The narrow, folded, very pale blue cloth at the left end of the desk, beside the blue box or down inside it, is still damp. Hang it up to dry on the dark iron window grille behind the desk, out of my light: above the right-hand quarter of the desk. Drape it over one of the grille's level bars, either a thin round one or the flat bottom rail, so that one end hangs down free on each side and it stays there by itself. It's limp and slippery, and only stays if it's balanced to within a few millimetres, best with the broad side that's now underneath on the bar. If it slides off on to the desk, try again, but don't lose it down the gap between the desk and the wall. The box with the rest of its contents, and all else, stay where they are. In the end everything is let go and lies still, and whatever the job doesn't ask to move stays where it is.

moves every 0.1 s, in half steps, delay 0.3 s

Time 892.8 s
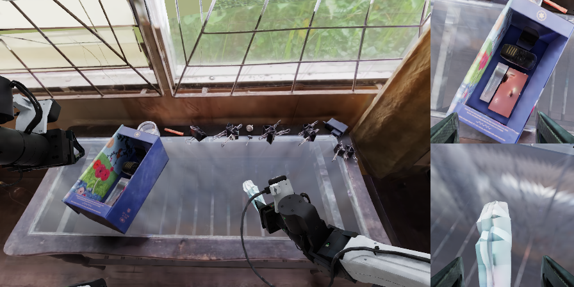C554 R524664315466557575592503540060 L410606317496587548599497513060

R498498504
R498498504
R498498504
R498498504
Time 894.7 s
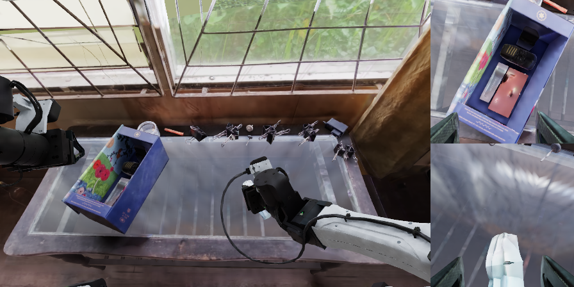C554 R515664327473570566592500538060 L410606317496587548599497513060

R516564481477502490500
R513550487484502495500
R511532491490502497500
R509522493492502499500
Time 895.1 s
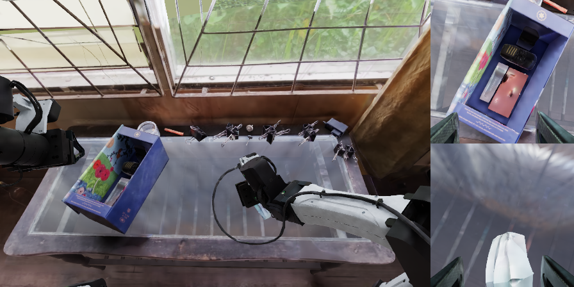C554 R514673327479580555592498538060 L410606317496587548599497513060

R508518495492502501500
R508518495492502499500
R510518495492502499461
R509516493494502500461
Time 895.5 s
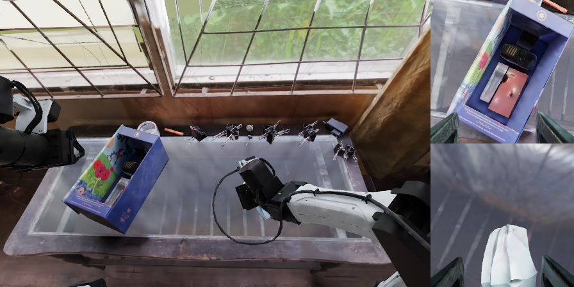C554 R514675327479581554592498538060 L410606317496587548599497513060

R508514495494502500480
R509514493494502500492
R509514493494502500492
R507514493494500498492
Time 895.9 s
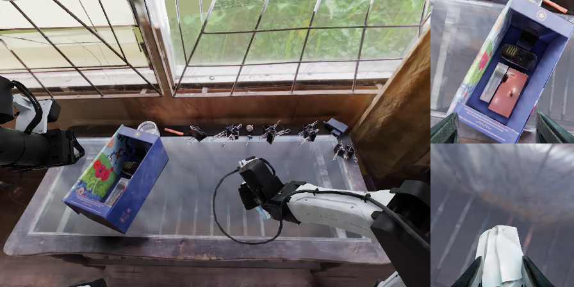C554 R515675327479582554593499538029 L410606317496587548599497513060

R507510493
R506508495
R504502498
R502496502
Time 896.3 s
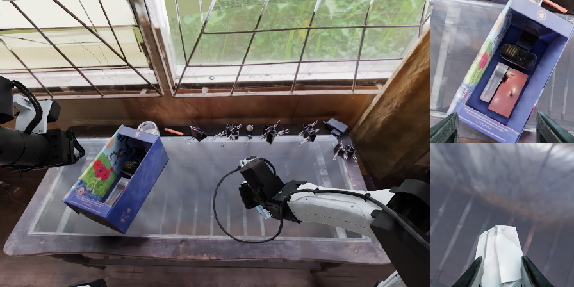C554 R515676327479582554593500537029 L410606317496587548599497513060

R500494506
R497492510
R497492512
R495492514
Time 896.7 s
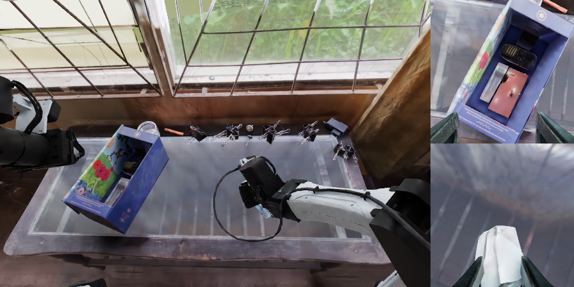C554 R515675328479582553593500537028 L410606317496587548599497513060

R495492516500498498504
R493492517
R495492512
R498492506
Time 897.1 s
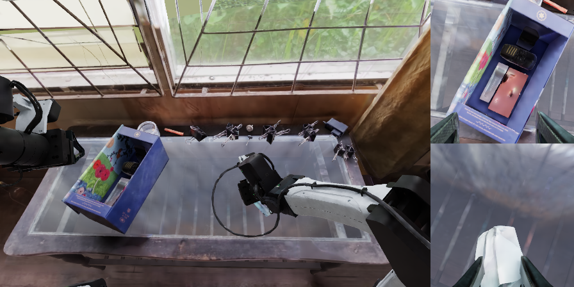C554 R514675330480583552593500536028 L410606317496587548599497513060

R498492502
R498492502
R500492502
R498492502
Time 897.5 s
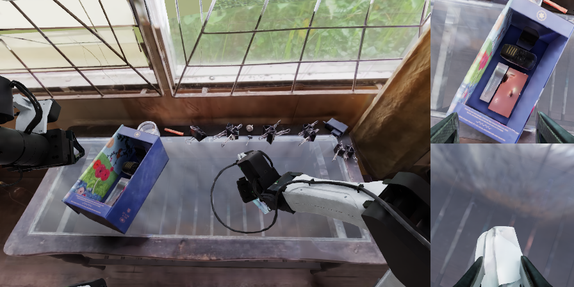C554 R514675331479583552593501536027 L410606317496587548599497513060

R498492502
R498492502
R500494502
R498494502
R498494502
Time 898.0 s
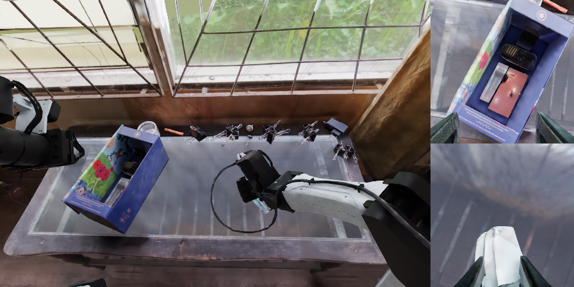C554 R514675331480584551593500537027 L410606317496587548599497513060

R498494502
R500496502
R500496502
R500496502
R500496502
R500496502
R500496502
R500496502
R500496502
hold
R500496502502500500535
R500496502502500500535
R500496502502500500519
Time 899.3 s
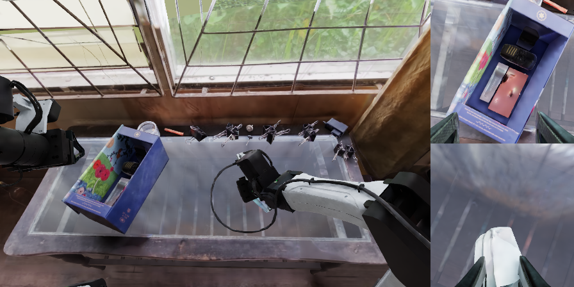C554 R514675331480584551593499537026 L410606317496587548599497513060

hold
hold
hold
R500496496506500502500
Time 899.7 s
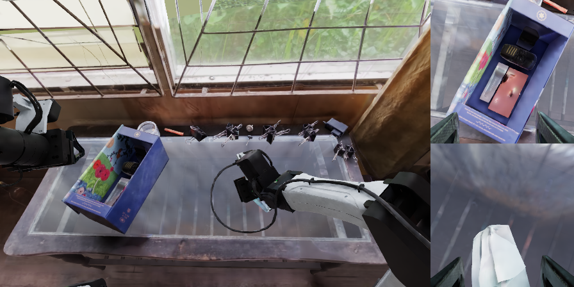C554 R514675331480584551593499537060 L410606317496587548599497513060

R503494490510500505500
R510490477519500510500
R515488469527500512500
R511482465533498515500
R502476474535498517500
R499474484535498517500
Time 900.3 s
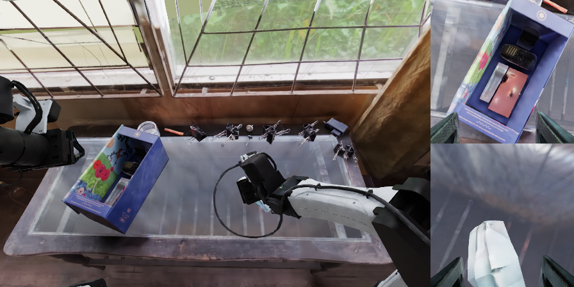C554 R517674328479579557593499537060 L410606317496587548599497513060

R496478496527500514500
R496480498523500512500
R494482496519500510500
R497486488519498510500
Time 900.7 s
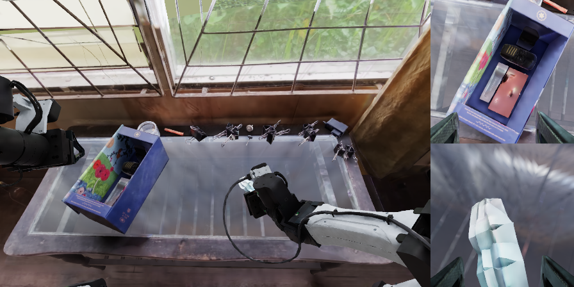C554 R519672323473569567593499538060 L410606317496587548599497513060

R499488486517498507500
R501488486517498507500
R501486488517500509500
R499490492513500507500
